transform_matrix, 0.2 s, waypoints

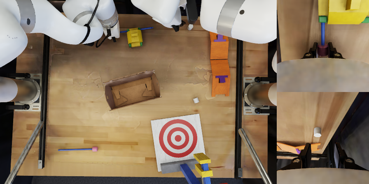R 320 -156 99, 11 -59 -80, 98 18 1, 42. L 277 130 31, 1 -4 -100, -99 -16 0, 21. Camera -20 20 860, 3 0 -100, 2 -100 0
right matrix: -0.136 0.984 0.111 0.320 0.789 0.176 -0.589 -0.156 -0.599 0.007 -0.800 0.099; gripper: 0.042
left matrix: 0.155 -0.988 0.007 0.277 -0.987 -0.155 -0.043 0.130 0.044 0.000 -0.999 0.031; gripper: 0.021

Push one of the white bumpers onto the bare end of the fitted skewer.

right matrix: -0.108 0.984 0.142 0.339 0.616 0.178 -0.767 -0.204 -0.780 0.005 -0.625 0.092
left matrix: 0.155 -0.988 0.007 0.277 -0.987 -0.155 -0.044 0.130 0.044 0.000 -0.999 0.031; gripper: 0.000
